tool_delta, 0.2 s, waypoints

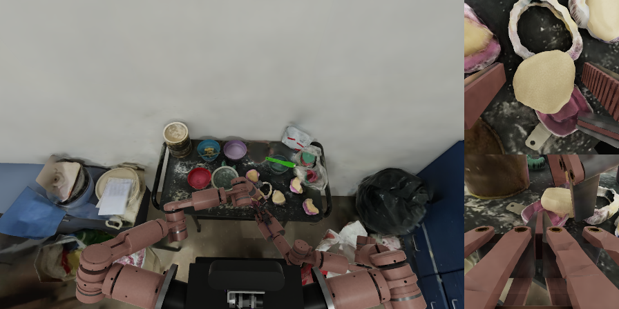R 90 1292 446, -38 44 81, 91 0 43, 0. L 103 1295 517, 30 93 22, 59 0 -81, 78. Camera 1317, -2 87 49, 100 2 0

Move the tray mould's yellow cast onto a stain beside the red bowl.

R497500500499500500500 L500500499500500500449
